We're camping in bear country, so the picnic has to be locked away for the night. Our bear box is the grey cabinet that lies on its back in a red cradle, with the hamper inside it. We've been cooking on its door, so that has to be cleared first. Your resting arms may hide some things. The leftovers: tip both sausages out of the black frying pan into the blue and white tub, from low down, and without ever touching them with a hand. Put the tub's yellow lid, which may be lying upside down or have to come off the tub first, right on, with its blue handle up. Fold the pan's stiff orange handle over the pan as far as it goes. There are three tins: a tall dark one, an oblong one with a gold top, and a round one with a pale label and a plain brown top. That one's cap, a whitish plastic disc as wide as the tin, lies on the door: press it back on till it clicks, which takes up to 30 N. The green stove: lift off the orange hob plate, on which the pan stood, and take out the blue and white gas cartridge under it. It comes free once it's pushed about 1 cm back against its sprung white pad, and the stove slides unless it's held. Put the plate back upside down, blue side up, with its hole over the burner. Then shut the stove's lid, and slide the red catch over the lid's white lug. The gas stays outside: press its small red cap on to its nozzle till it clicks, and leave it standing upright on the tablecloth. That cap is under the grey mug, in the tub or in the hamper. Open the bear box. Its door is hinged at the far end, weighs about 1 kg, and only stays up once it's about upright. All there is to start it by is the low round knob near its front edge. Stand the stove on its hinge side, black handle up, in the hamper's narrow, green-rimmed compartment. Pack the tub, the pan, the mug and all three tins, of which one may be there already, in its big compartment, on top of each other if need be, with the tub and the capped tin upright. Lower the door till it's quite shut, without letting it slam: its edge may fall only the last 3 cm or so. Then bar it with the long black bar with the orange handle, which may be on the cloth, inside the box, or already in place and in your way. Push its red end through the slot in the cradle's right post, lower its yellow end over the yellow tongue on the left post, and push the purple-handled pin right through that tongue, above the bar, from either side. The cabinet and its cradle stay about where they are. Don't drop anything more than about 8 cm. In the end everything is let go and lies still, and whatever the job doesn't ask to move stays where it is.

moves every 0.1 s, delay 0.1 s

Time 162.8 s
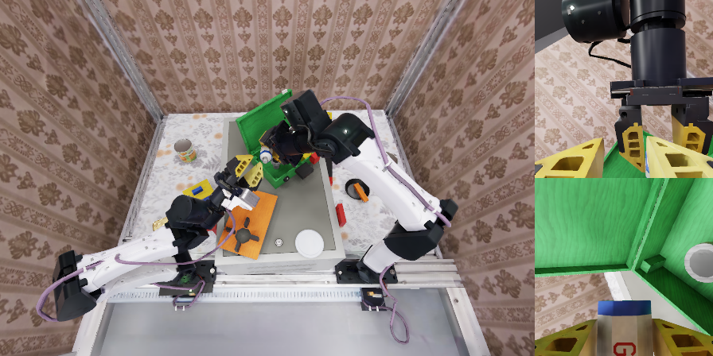C561 R495632345442570541562571466032 L490617325567461563565572476026

R499491499502500503490 L508523507493500509500
R499492499 L508518506495501507500
R499494499 L510513507496501505500
R499497499 L511509508497501504500
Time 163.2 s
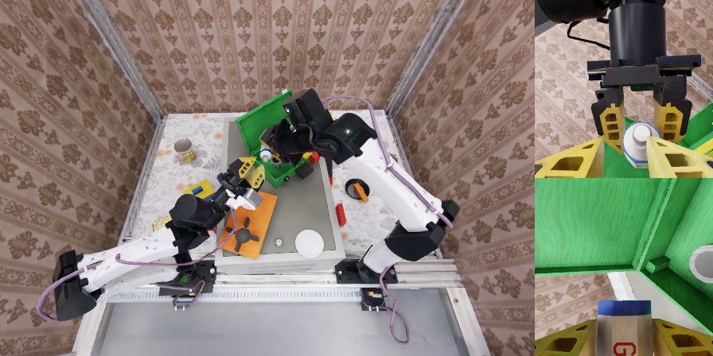C561 R495630345441569542561573467032 L491621326568466565562574474026

L511504509498501503500
L508498508
L505492505
L504486504
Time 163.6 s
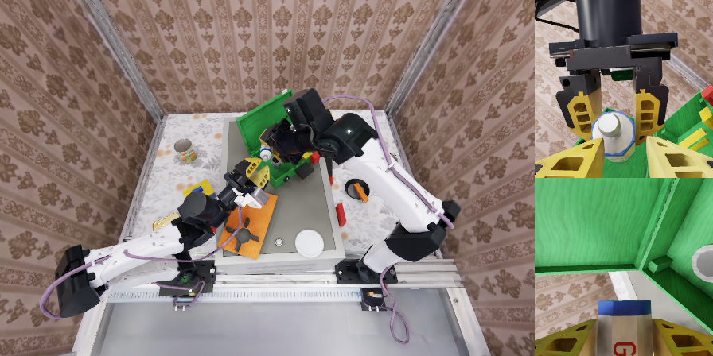C561 R495629345440568542560573468032 L494626328569472567558576471026

L505482505
L505482504
L505483504501501498500
R499502499 L505482502502502498500
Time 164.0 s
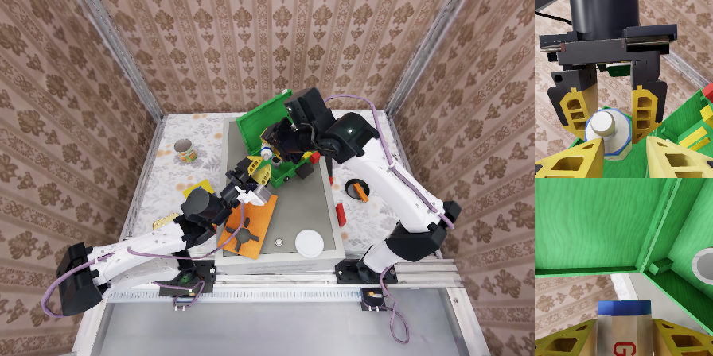C561 R496629346441568544560573468032 L495627330569473567558576471026

R498503499 L504482502502502497500
R498504498 L504483501502502498500
R498504498 L503484500502502498500
R498504498 L503484499502502498500
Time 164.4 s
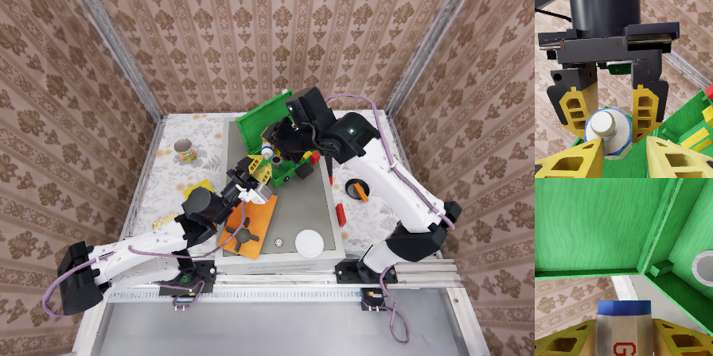C561 R496628346441567544559574468032 L495626331568473568558576471026

R498504498 L503484499502503498500
R498504498 L503484499502503498500
R498505497 L503485499502503498500
R498507496498498498490 L504487497502503498500
R498509495497498497490 L503490496502503498500
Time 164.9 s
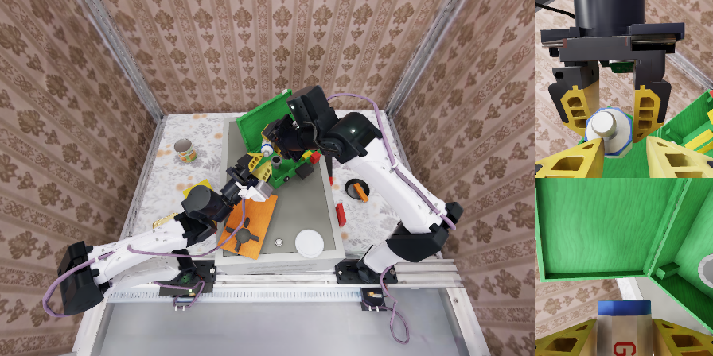C561 R496626347440565546557576468032 L495624332568473568559576472026

R497511495496497497490 L503492496502503498500
R497512494496497497490 L503493495502503498500
R497513494496497497490 L502494495502503499500
R497514494495497496490 L502495496502503499500
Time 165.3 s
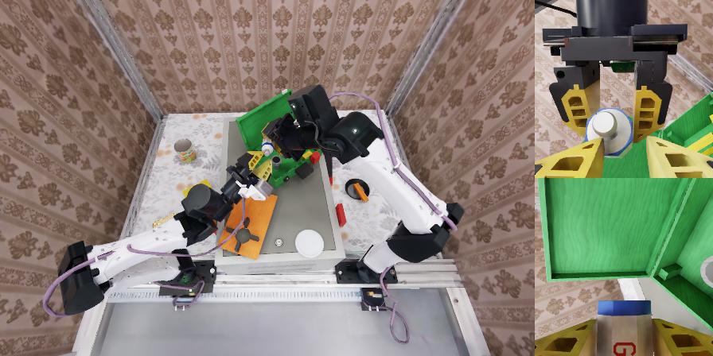C561 R496625347440564547557576469032 L496623332568473568559576471026

R497515495495497496490 L501495497502502499500
R496515495495497496490 L501496497
R496517495495497496490 L501498498
R496517495495497496490 L501498498
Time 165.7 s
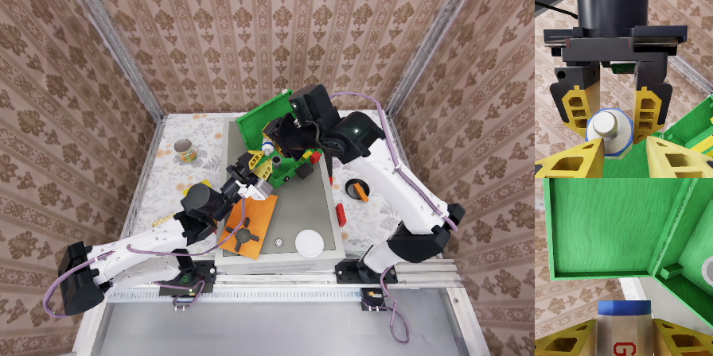C561 R496625347439564548556577469032 L496623332569472567559576471026

R496516495495497496490 L501498498
R496517495495497496490 L501498498
R496516495495497496490 L500498498
R496516495495497496490 L500498498
R496516495495497496490 L501498498
R496516495495497496490 L500498498
R496516495495497496490 L500498498
R496516495495497496490 L500498498
R496517495495497496490 L500498498501501499474
R496516495495497496490 L500498498501501499474
R494514497496497497490 L502502498500501501491
R493513497497497498490 L503504498
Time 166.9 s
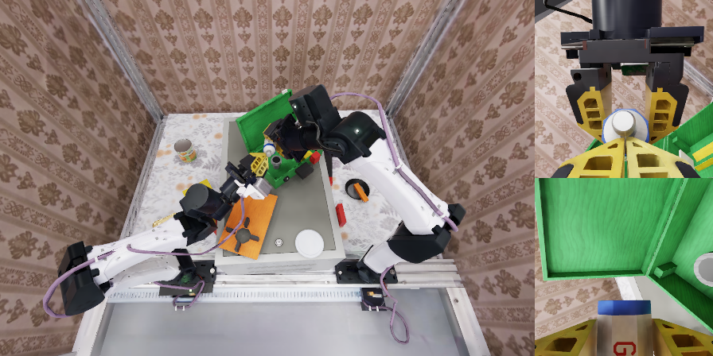C561 R497626346440565547557575468032 L495621332568470567560575473000

R493513497497497498490 L503504498
R493513497497497498490 L503503498
R493513497497497498490 L503503498
R493513497497497498490 L503504498
R493513497497497498490 L503504498
R493513497497497498490 L503503498
R493513497497497498490 L503503498
R493513498497497498490 L503503498
R493513497497497498490 L503503498
R493513497497497498490 L502503498
R493513497497497498490 L503503498
R493513497497497498490 L503503498
R493513497497497498490 L503503498
R493513498497497498490 L503503498
R493513498497497498490 L502503498
R493513498497497498490 L502503498500501501532
R493513497497497498490 L503503498500501501532
R493513498497497497490 L501503499499500501520
R499509504 L495509509497495502500
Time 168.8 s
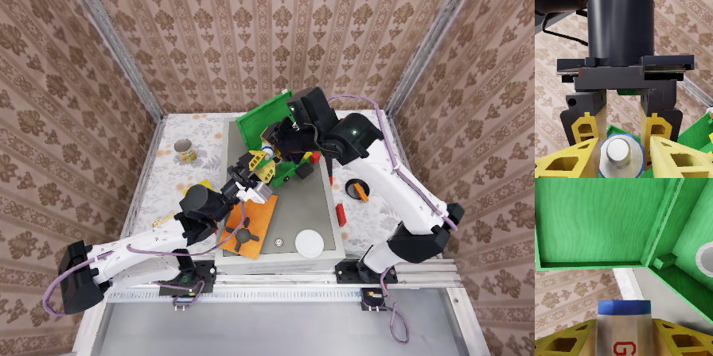C561 R495627344439567542559574468032 L498619328572467561559575470031

R505503507501502498490 L493513513496492503500
R507498506502503499490 L493513513496493503500
R506496504502502499490 L493514509496493504500
R506497503 L492514506496494504500
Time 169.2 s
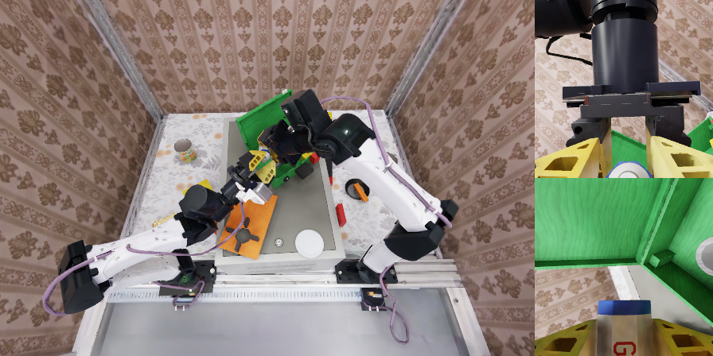C561 R493630344439568540560573467032 L498619328572467561560575471031

R506496503 L492514502496495504500
R505496503 L491513498497496503500
R504496502 L490513495497497503500
R503496501 L492514496497498503500
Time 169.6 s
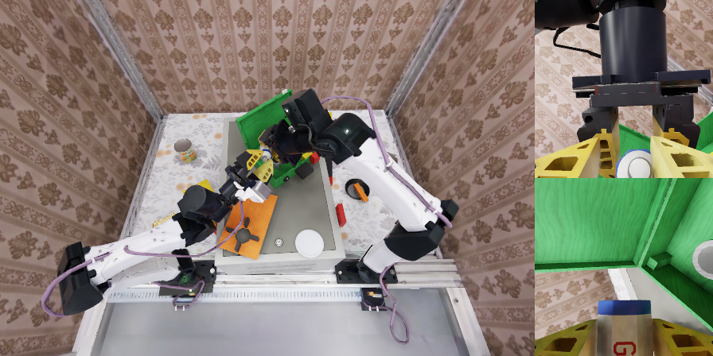C561 R494630345440569540561573467032 L496619329570468564560575472031

R502496501 L493514495497498503500
R502496501 L493514495498499503500
R502496500 L494513496498499502500
R501496500 L496513498498499503500
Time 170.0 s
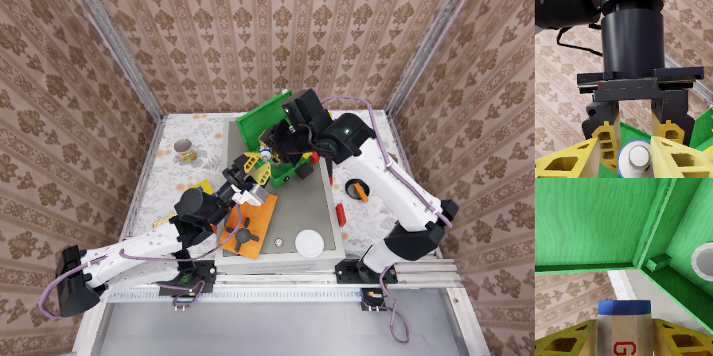C561 R494630345440569541561572467032 L494619327569468564560575472031

R501496499 L498513499497499503500
R500495499 L498514499497499503500
R500496499 L498514499497499503500
R500496499 L498514499497499503500
R500497499 L499512500497499503500
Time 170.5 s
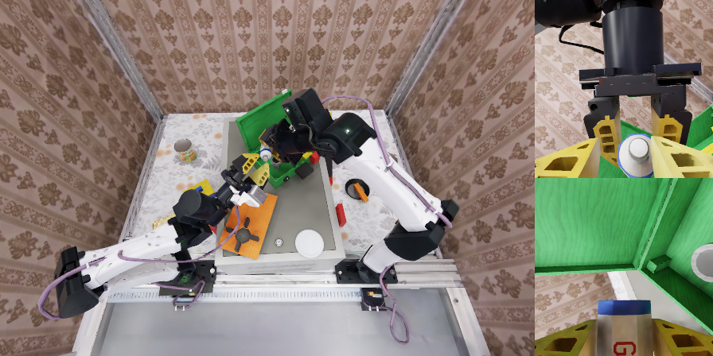C561 R495630345441569542561572467032 L493620327569468565560575472031

R500498499 L500508501
R500498499 L500505501
R500498499 L500502500
R500498499
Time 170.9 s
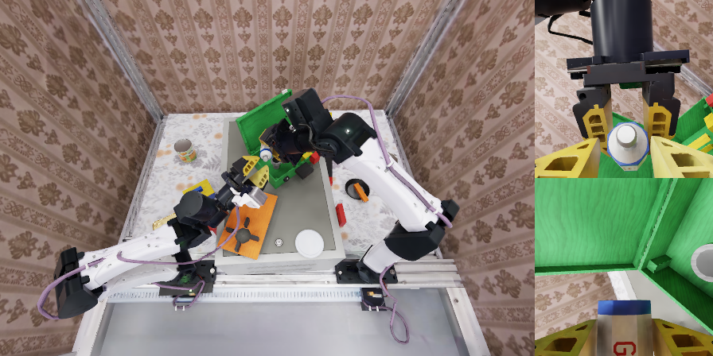C561 R495630345440569542561573467032 L493623327569471566559576471031

hold
hold
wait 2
L501498501495495501500
L502498502490490503500
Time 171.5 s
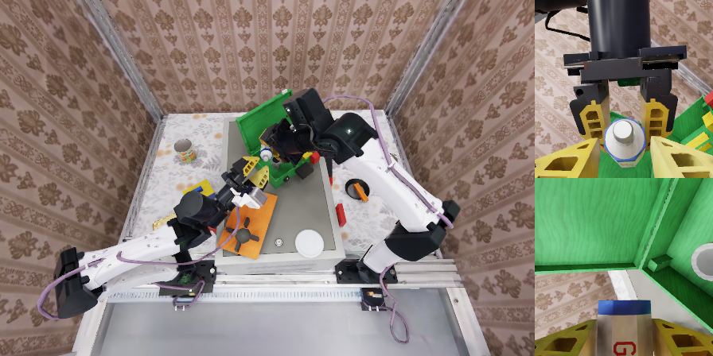C561 R495629345440568542560573467032 L493623327569472566558576471031

L503494504488489502500
L500488509488488500500
L500491514491490499500
L504498515493493500500
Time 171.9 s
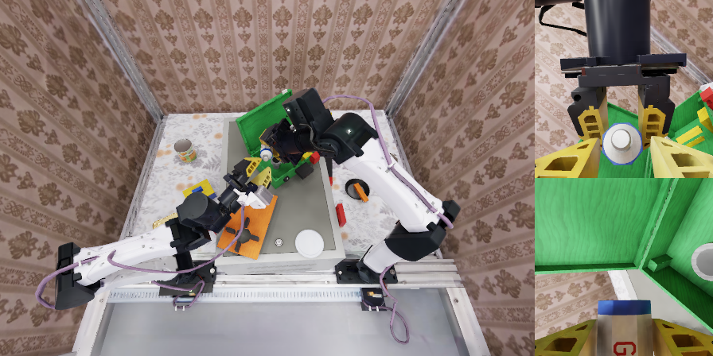C561 R495629345440568542560573467032 L494622326565479574559574469031

L506501512495496501500
L506498509497498500500
L505492508
L504490506
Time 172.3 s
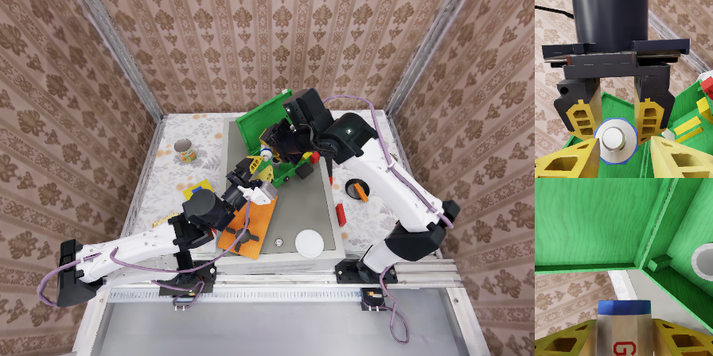C561 R495629345440568542560573467032 L495624328562485577558575468031

L503490505
L502490505
L502490505
L502490505
L502490505
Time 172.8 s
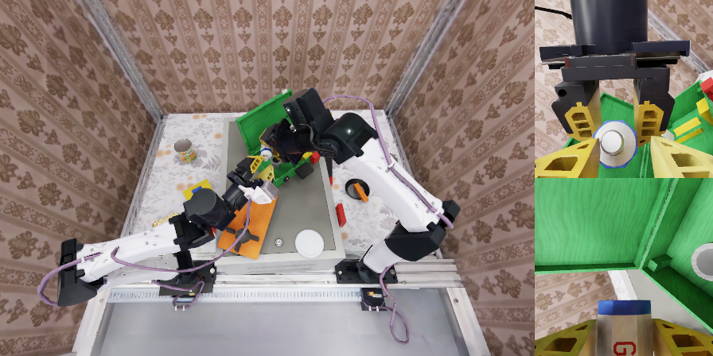C561 R495629345440568542560573467032 L496624328562485577558575468031

L501492504
L501497503
hold
hold
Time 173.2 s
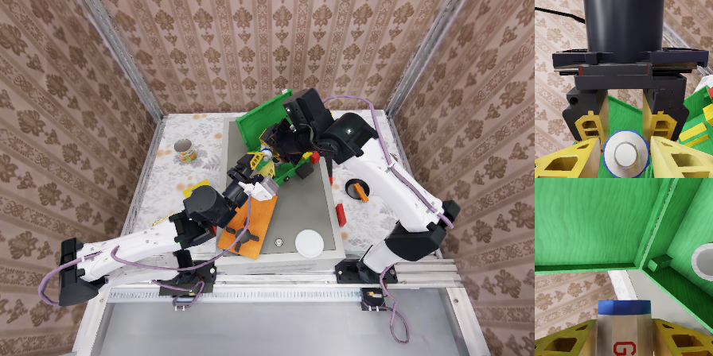C561 R495629345440568542560573467032 L496622329561484577560573468031

hold
hold
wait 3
L500499500500500500469
L500499500500500500469
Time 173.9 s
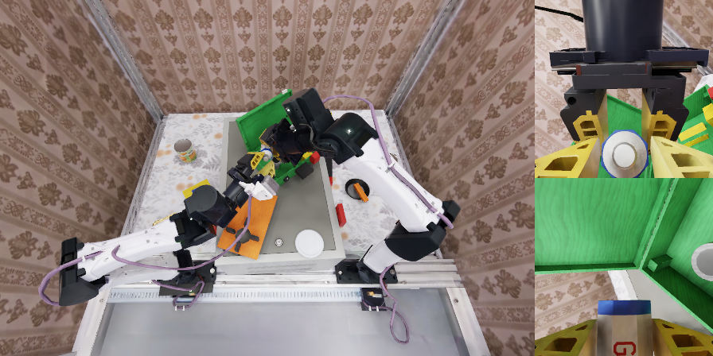C561 R495629345440568542560573467032 L496622330561484578560573468022

L500500500500500500487
L500499500500500500487
L500500500500500500487
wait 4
R500500500500500500525
R500500500500500500525
R500500501500500500522
